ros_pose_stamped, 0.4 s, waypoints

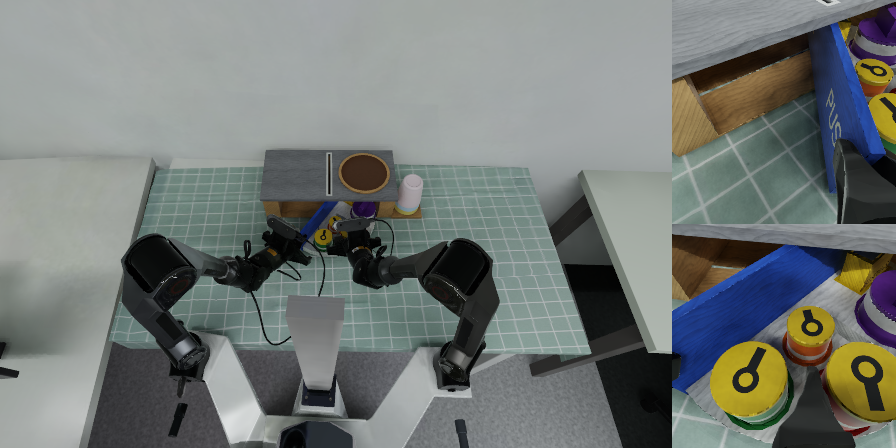R 325 -59 61, 76 19 -62, 23 -97 -1, 44. L 307 70 72, 72 -45 -53, -52 -85 0, 8. Camera -162 -24 914, 52 0 -85, 3 -100 2
right_pose: {position: {x: 0.3253, y: -0.0589, z: 0.0605}, orientation: {x: -0.893, y: -0.102, z: -0.435, w: 0.057}}
right_gripper: {position: 0.0437}
left_pose: {position: {x: 0.3070, y: 0.0697, z: 0.0715}, orientation: {x: 0.840, y: -0.238, z: 0.469, w: 0.134}}
left_gripper: {position: 0.0080}

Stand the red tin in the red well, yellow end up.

right_pose: {position: {x: 0.3272, y: -0.0568, z: 0.0545}, orientation: {x: -0.893, y: -0.108, z: -0.434, w: 0.059}}
right_gripper: {position: 0.0587}
left_pose: {position: {x: 0.3066, y: 0.0690, z: 0.0715}, orientation: {x: 0.841, y: -0.238, z: 0.468, w: 0.132}}
left_gripper: {position: 0.0021}
